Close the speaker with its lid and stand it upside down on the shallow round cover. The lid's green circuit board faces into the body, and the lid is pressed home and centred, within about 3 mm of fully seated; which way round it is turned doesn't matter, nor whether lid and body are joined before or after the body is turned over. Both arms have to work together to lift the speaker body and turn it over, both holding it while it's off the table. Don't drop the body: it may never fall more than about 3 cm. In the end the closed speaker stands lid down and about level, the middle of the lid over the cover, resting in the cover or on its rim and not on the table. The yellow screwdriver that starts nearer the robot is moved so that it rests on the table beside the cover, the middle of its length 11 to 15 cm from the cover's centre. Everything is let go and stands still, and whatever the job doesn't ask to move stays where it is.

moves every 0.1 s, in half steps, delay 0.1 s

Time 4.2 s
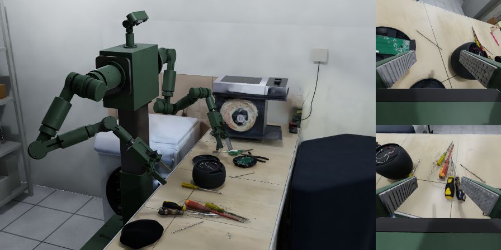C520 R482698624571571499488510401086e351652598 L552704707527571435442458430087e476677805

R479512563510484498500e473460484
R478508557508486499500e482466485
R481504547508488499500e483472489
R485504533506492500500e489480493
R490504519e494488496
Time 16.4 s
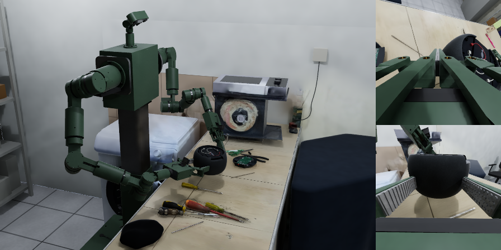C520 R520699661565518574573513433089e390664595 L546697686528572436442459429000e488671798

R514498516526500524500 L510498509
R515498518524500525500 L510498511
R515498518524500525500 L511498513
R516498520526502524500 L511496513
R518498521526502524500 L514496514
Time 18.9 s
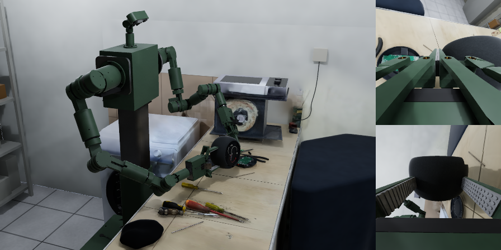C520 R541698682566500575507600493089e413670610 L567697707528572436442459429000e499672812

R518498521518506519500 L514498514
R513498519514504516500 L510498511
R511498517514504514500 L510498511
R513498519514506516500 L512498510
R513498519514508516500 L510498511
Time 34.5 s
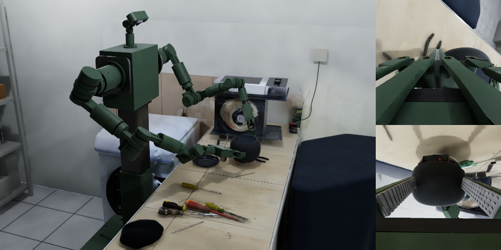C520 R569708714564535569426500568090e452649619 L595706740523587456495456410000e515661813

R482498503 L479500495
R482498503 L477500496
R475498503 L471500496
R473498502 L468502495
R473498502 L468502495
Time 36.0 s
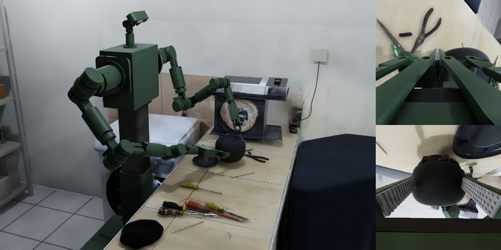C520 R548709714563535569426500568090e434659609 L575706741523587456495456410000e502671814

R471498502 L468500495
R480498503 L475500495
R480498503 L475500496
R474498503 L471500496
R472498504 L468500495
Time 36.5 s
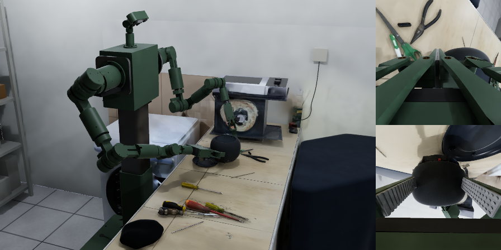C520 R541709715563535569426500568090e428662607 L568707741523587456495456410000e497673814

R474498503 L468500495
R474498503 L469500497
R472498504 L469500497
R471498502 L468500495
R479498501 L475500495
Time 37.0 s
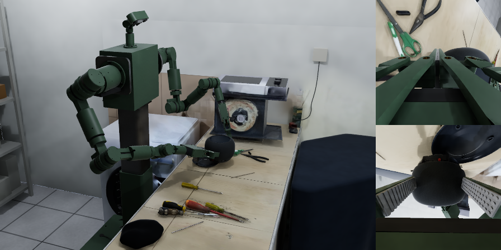C520 R533709715563535569426500568090e421665606 L560707742523587456495456410000e491676815

R480498503 L475500495
R476498505 L473500495
R476498505 L473500495
R478496504 L475498495
R482496503 L477498496
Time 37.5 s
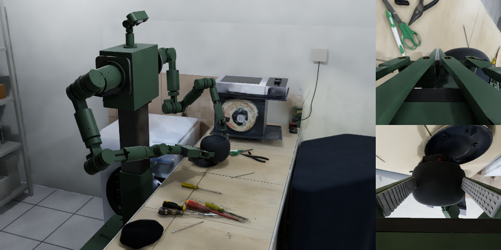C520 R528709715563535569426500568090e416667606 L555707742523587457495457410000e488677815

R484498502 L479500495
R484498504 L481500494
R484498504 L482498496
R486498503 L483498495
R488498502 L485500495
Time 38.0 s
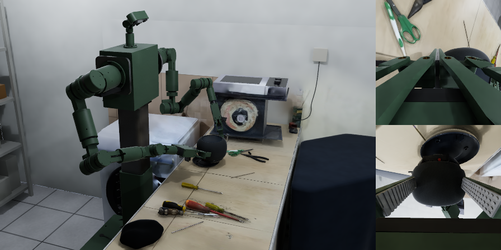C520 R523709715563535569426500568090e411668605 L550707742523587456495456410000e485678815

R491498503 L485500495
R491496503 L487498494
R491496503 L487498494
R492498503 L488500496
R494498502 L490500495
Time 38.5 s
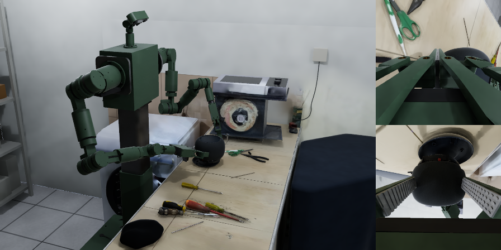C520 R521709715563535569426500568090e409669605 L548707742523587457495456410000e483679816

R494496502 L492498495
R494496502 L490498495
R494498502 L490498495
R495498504 L492498495
R495498504 L492500495
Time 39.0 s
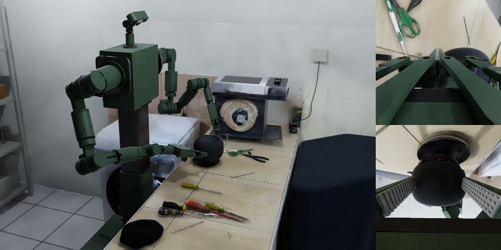C520 R520709715563535569426500568090e408669605 L547707742523587457495457410000e482679816

R494498502 L492500495
R494496502 L492498495
R495496504 L492498495
R495498504 L492498495
R494498502 L492498495
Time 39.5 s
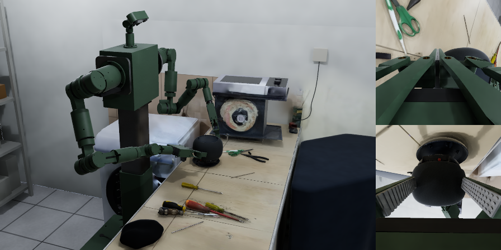C520 R519709715563535569426500568090e407669605 L546707742523587457495457410000e481679816

R494496502 L492498495
R497496503 L492500495
R499498503 L494500496
R499498503 L494498496
R499496503 L496498495
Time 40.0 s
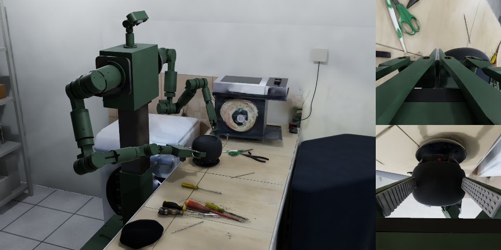C520 R518709715563535569426500568090e406669605 L545707742523587456495456410000e480680816

R499496503 L496498495
R499496503 L495498493
L496498495
L496498495
L496500495
R498502505 L492504496
R496504506 L491506499
R496504506 L491506499
R495504504 L490506497
R495502504 L490506497
R497502503 L493506498
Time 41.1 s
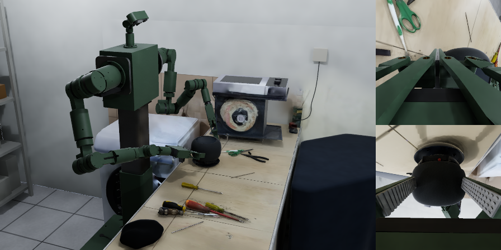C520 R517711716563535569426500568090e404670606 L543709743523587456495456410000e479680818

R499504503 L497506497
R501504504 L496504495
R501502502 L496504495
R499502503 L496504495
R499502503 L497504497
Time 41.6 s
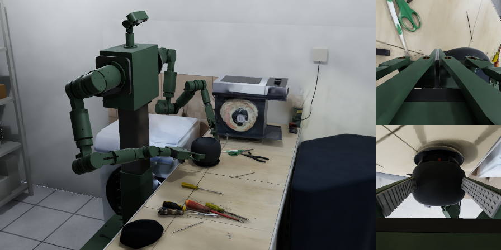C520 R517712716563535569426500568090e404671607 L543710743523587456495456410000e478681818

R499502503 L497504497
R501502502 L496504495
R501502502 L497504497
R499502503 L497504497
R499502503 L496504495
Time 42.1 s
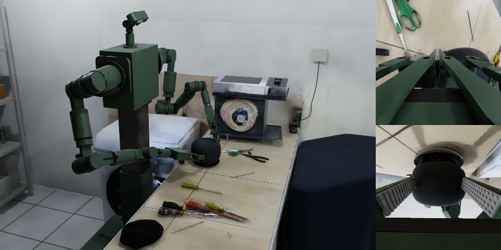C520 R516714716563535569426500568090e404671607 L543712743523587456495456410000e477681819

R501500502 L497504497
R501500504 L497504497
R500502504 L497504497
R499502503 L497504497
L496502495
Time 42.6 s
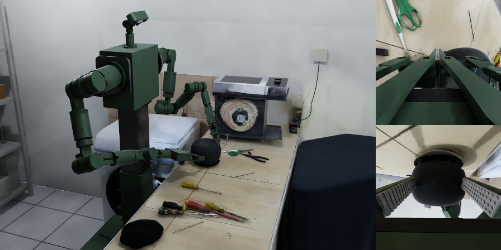C520 R517714716563535569426500568090e403671608 L543713743523587456495456410000e477681820

L496500495
L497500497
L497500497
L496500495
L496500495
L497498497
L497498497
R497494499 L500496500
R493492494 L503494503
R486486486 L506486504
R480482480 L507480506
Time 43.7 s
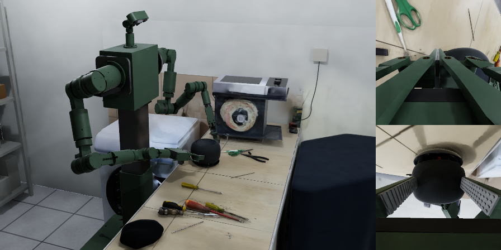C520 R515712715563534569426500567085e402669605 L543711743522587456494456411000e478680819

R472474470 L507464506
R466462461 L507450508
R467454444 L509446514
R469450428 L508444523
R471450421 L509442524
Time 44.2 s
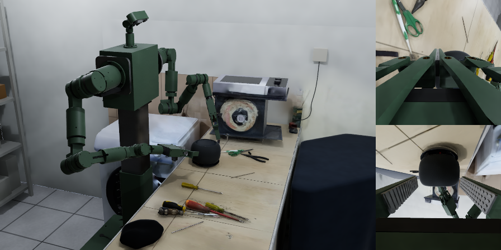C520 R506701702563534570426500567085e394661592 L545699748522587456494456410000e485678815

R469448422 L509440524
R475456432 L509440524
R479464444 L509442524
R489482470 L507466512e514486475
R499498492 L502490499e499496485
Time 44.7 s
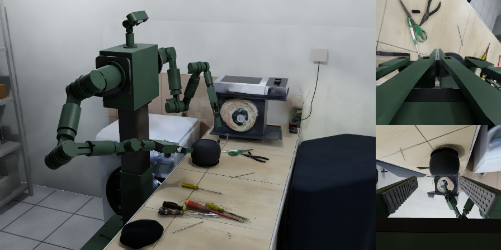C520 R500690687563534569426500567085e388646579 L547685754522587455494456411000e493674810

L499500498
hold
hold
R502502499e502500499
R508508497500502504500e505502502
R515516494499506509500e510508505
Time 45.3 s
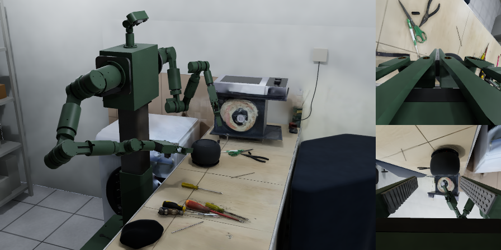C520 R501691686563536569427499568085e389646579 L547685754522587455494455411000e493673809

R521520494498510511500e514514508
R526526490497514514500e521516509
R532530488497516516500e526518512
R534536487498516518500e530522517
R533536486497520520500e533524520
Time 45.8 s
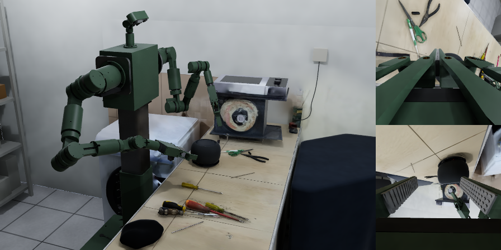C520 R508700683566547559438491578085e394650582 L547685754522587455494455411000e493673809

R534538481496522523500e538524522
R532536482498524522500e539524524
R527536480498528524500e542524527
R523534476496528525500e545522528
R519530476496528525500e546522532
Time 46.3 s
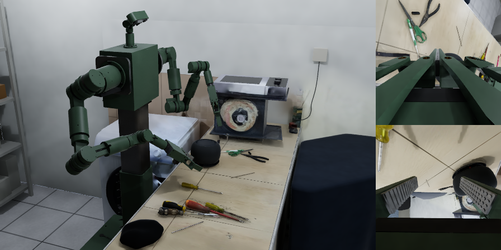C520 R516713675564568537466481592085e406657590 L547685754522587455494455411000e493673809

R513526476496530523500e547520534
R506522476496530523500e547518536
R498518477496530523500e548516538
R494512477493530522500e546512538
R489506476492530520500e546510538
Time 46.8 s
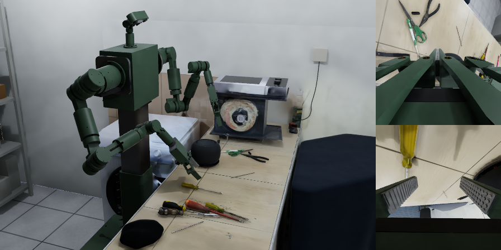C520 R515718667555582516497483598085e417661598 L547685754522587455494455411000e493673809

R485500478494530517500e542508538
R482496479493528515500e539506537
R480494480493526515500e537504535
R479490482492522514500e533502532
R479486484493520511500e528502530
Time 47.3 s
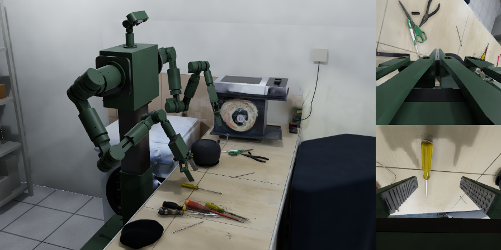C520 R509718660542591496525492596085e428663608 L547685754522587455494455411000e493673809

R480486486493518509500e525500527
R482488487494516507500e522500524
R486490490496512506500e515500518
R491492493497508503500e514498514
R497494497498506501500e507500508
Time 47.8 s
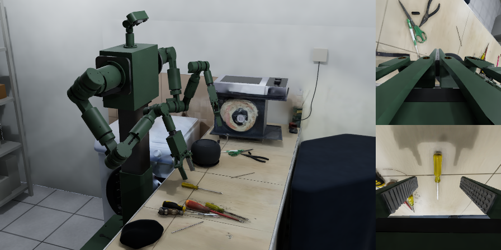C520 R504715657534593486538500592085e433663614 L547685754522587455494455411000e493673809

Re504500505
hold
hold
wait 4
R504510499500500500466
R508518497500498500466
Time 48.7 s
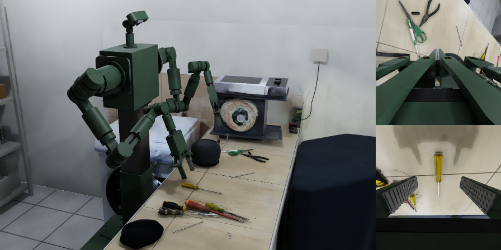C520 R505716657535593486539500592066e433663614 L547685754522587455494455411000e493673809

R507520495500498500475
R504518494500500500495
R503516497498498501507
R503514497
R505514496
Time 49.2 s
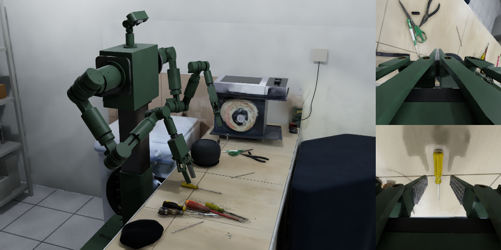C520 R506720656535593485538500592049e432663613 L547685754522587455494455411000e493673809

R503512497
R501510497
R502510499
R502510499
R500508500
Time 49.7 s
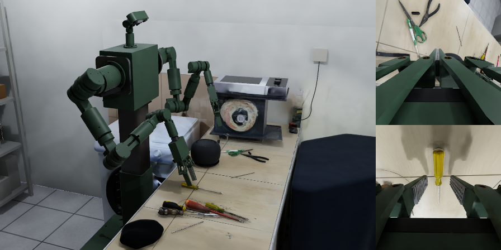C520 R507723655535593485538500592049e431664613 L547685754522587455494455411000e493673809

R500508500
R500508500
R499506498
R499506498
R500506500
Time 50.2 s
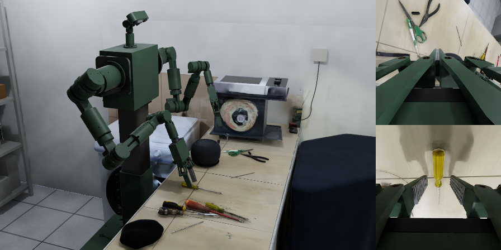C520 R507724655535593485538500592049e431664613 L547685754522587455494455411000e493673809

R500506500
R500506500
R500504500
R499504498
R499506498
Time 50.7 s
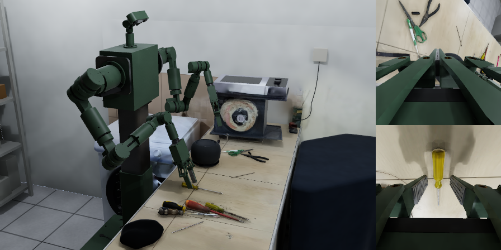C520 R507726655535593485538500592049e430664613 L547685754522587455494455411000e493673809

R500506500
R500504500
R500504500
R500506500
R500504500
